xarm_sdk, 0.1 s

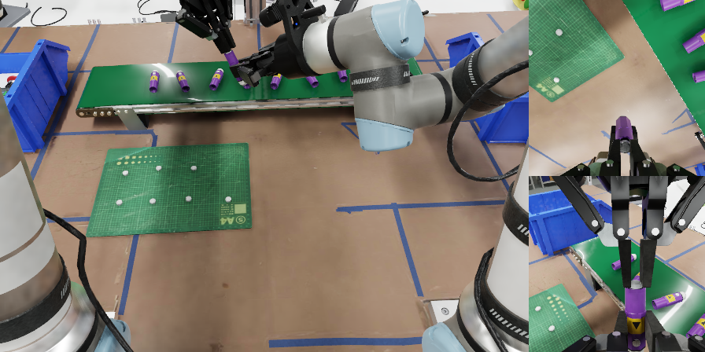R 494 37 201, 49 71 -50, 82 -57 0, 18. L 509 59 239, -28 -41 -87, 82 -57 0, 10. Camera -131 18 631, 65 -2 -76, -5 -100 -1
right.set_servo_cartesian([494.2, 36.8, 201.0, 179.5, -59.7, 55.7])
right.set_gripper_position(169)
left.set_servo_cartesian([508.9, 58.5, 239.2, -180.0, 30.0, 55.3])
left.set_gripper_position(98)

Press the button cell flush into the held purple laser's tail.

right.set_gripper_position(0)
left.set_servo_cartesian([508.9, 58.5, 239.2, -179.9, 30.0, 55.3])
left.set_gripper_position(224)
